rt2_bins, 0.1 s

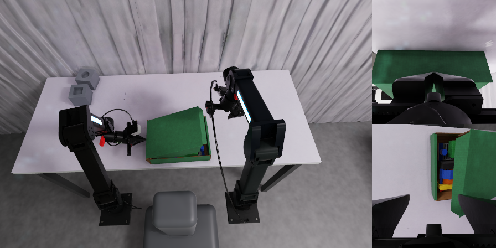R 327 -180 222, 1 21 -98, -4 98 21, 80. L 305 169 54, 11 -85 -51, 99 13 1, 0. Camera -159 -43 1004, 50 1 -87, -1 -100 -2

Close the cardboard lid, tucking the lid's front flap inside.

0 128 128 128 128 128 128 11 128 128 128 128 128 128 255
